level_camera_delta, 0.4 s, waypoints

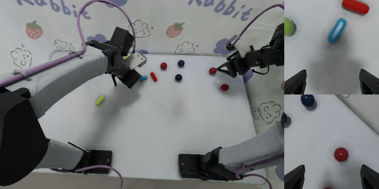R 343 485 307, -36 85 37, 74 2 68, 67. L -60 512 263, 21 95 21, 70 0 -71, 66. Camera 606, -2 94 33, 100 2 0

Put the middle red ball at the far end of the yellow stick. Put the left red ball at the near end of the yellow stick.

R508558524505470504499 L602501566510508489501
